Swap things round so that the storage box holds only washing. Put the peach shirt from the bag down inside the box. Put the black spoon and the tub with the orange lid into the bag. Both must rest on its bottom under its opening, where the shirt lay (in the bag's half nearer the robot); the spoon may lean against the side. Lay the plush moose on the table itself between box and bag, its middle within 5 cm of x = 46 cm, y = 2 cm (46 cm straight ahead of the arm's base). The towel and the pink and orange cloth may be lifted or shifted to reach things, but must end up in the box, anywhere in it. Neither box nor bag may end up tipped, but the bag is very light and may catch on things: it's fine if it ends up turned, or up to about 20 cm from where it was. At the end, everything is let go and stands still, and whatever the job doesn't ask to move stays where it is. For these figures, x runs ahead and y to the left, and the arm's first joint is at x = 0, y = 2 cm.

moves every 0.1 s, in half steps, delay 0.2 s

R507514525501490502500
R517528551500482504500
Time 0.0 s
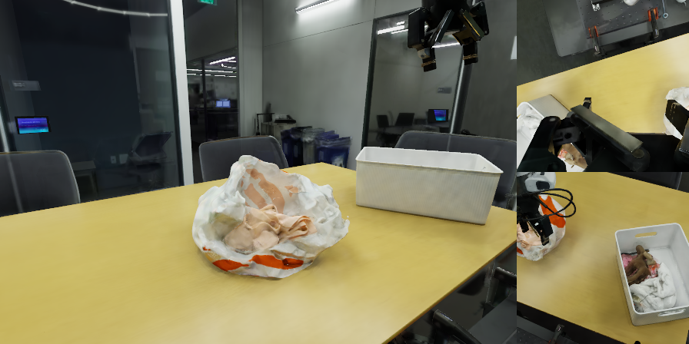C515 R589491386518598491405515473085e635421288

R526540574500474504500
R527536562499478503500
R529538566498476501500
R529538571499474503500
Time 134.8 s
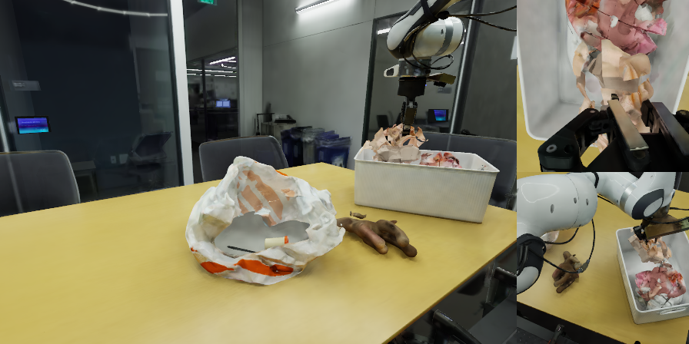C515 R619532479502600506465506407025e625433359

R509576505506496495490
R510566507506496495490
R510554507505498496490
R511548506504498494490
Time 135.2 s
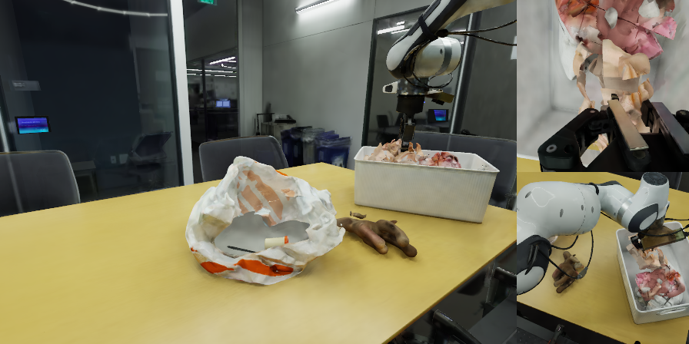C515 R618545478503600507466507406025e626435362

R511536506504498494490
R513534505504498494490
R512532503502498495490
R514532502502500495490
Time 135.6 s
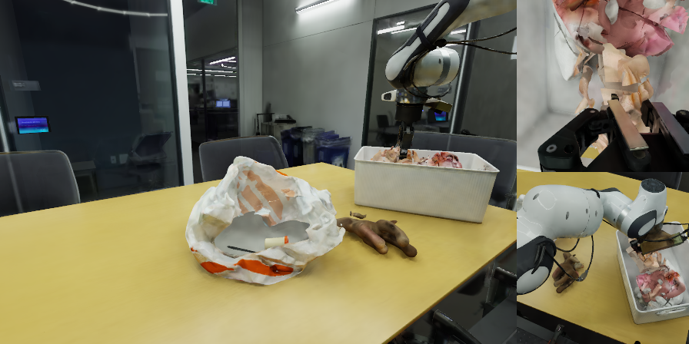C515 R618550478502600508467508406025e626437364

R514532502502500495490
R514532502502500495490
R514534502504500494490
R514530502504500494490
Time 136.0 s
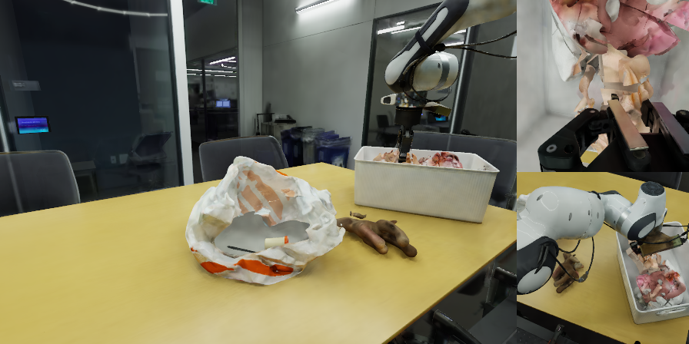C515 R618553479502600508467508406025e626438365

R516524501502500495490
R515518499501500493490
R516514501501500493490
R516512501501500493490
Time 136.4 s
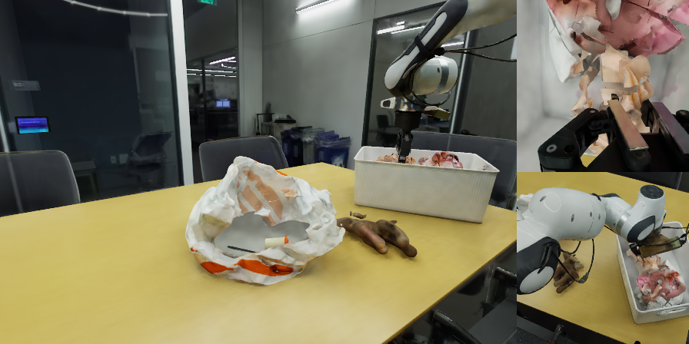C515 R618555479502600508467508406025e626438366

R516512501502500495490
R513512500
R510510502
R506506499
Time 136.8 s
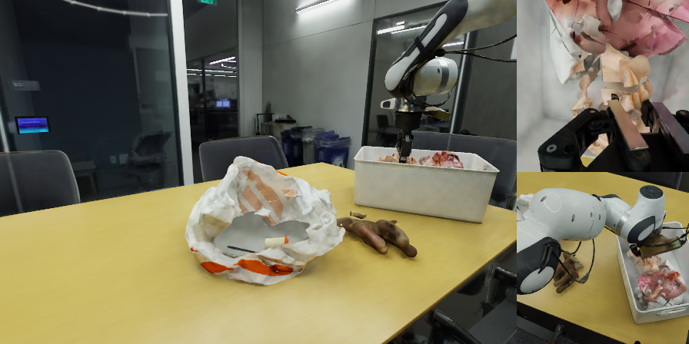C515 R619556479503600508468509406025e626438366

hold
hold
hold
hold
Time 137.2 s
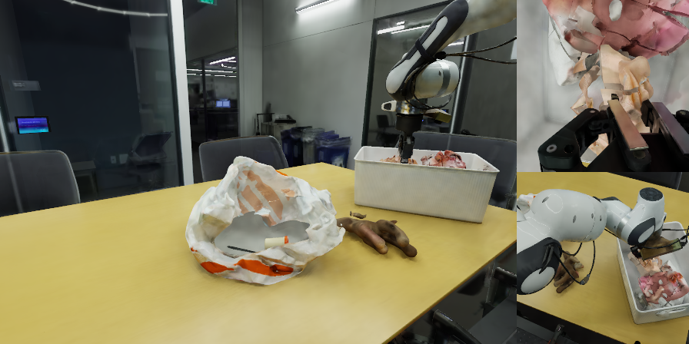C515 R620557479504600509467510406025e626439366

hold
hold
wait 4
R498498501500500500540
R498498501500500500540
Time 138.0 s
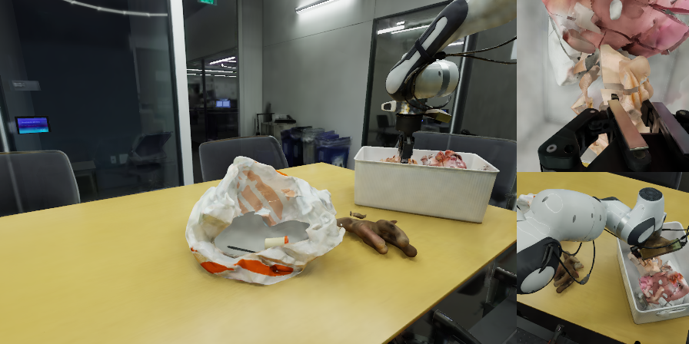C515 R620557479505600509467510406025e626439366

R498498501500500500540
R497498499500500500532
R496498500500500500523
R496498500500500500514
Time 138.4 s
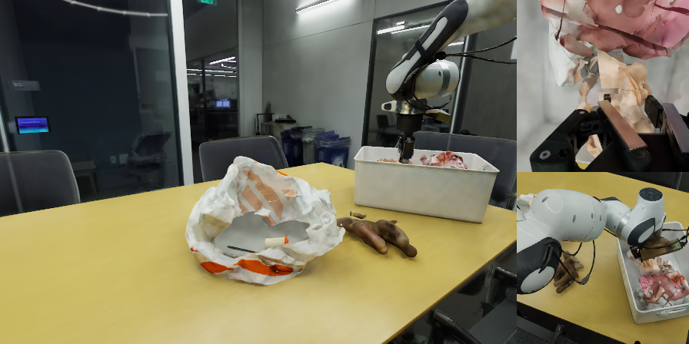C515 R620557479505600509467510406047e626439366

R497498499500500500505
hold
hold
hold
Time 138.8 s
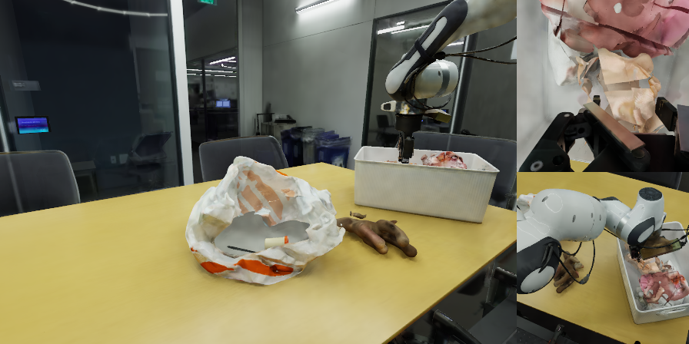C515 R620557479505600509467510406066e625439366

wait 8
R500460500
R500420500
R499382498
R497360499
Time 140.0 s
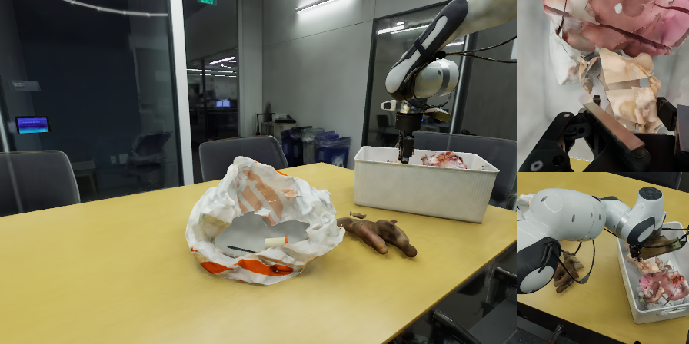C515 R620555479505599509467510406066e625438365

R496354500
R492358502
R490366502
R487370506497496504500
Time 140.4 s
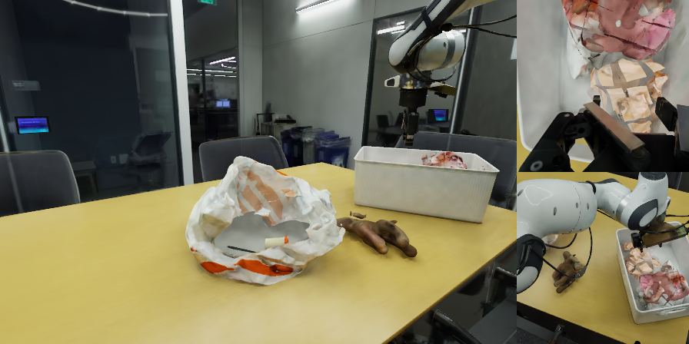C515 R621536478507599510466512407066e625432358

R486412507496496506500
R485452509496496506500
R485488509496494506500
R485506509496494506500
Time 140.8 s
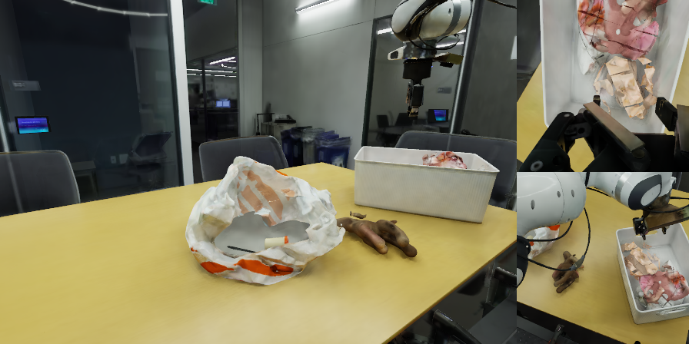C515 R622517478508599510465513407066e625429353

R483508510496494506500
R483508510497494508500
R485508511496496506500
R492504511498496505500
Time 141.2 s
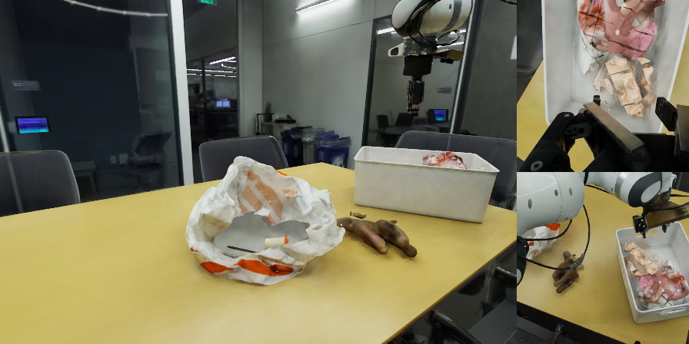C515 R621516478508599510466512407066e625429352

R496502511
R499500507
R502498504
hold
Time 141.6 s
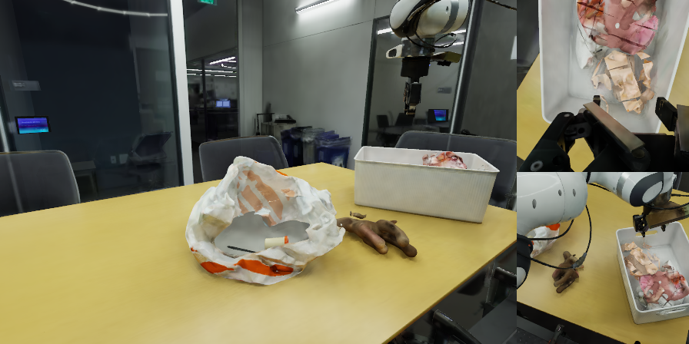C515 R619517479505599509467510406066e625430354

R504498498
hold
hold
hold
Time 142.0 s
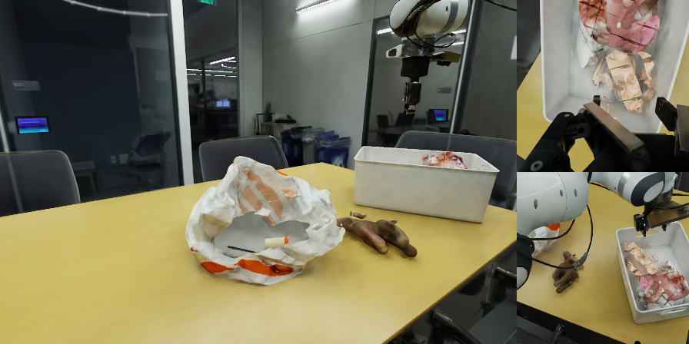C515 R620516479505599509467510406066e625430355

hold
hold
hold
hold
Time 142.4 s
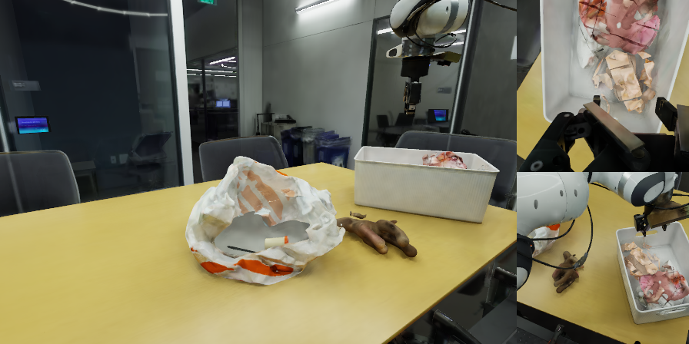C515 R620516479505599509467510406066e625430355

hold
hold
hold
hold
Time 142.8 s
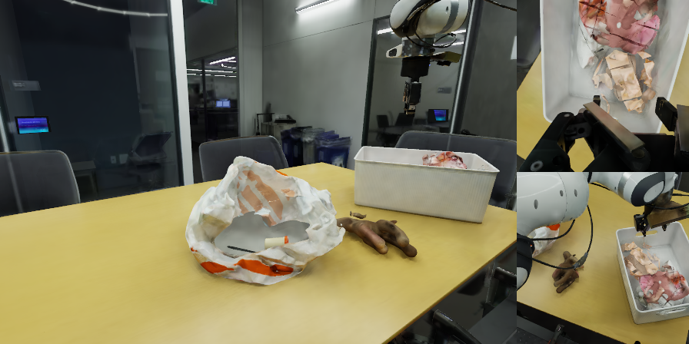C515 R620516479505599509467510406066e625430355

hold
hold
hold
hold
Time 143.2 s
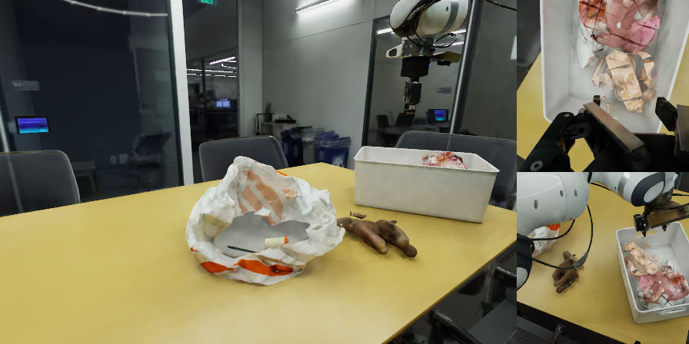C515 R620516479505599509467510406066e625430355

done
